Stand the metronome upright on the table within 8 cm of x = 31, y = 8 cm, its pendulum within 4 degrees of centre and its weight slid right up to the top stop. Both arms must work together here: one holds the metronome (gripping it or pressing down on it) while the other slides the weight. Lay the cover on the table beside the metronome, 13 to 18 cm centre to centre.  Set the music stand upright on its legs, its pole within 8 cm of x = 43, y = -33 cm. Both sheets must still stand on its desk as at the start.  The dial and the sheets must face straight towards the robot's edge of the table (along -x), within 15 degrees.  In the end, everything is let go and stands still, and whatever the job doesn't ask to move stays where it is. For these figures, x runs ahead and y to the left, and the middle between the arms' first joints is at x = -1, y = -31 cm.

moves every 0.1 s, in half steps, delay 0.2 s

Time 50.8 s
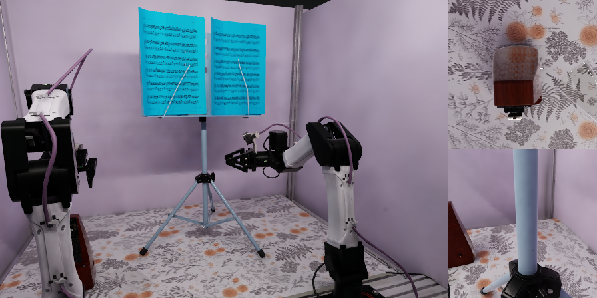C511 R503557493400501495496503600076 L400562432490595531595500530093

done
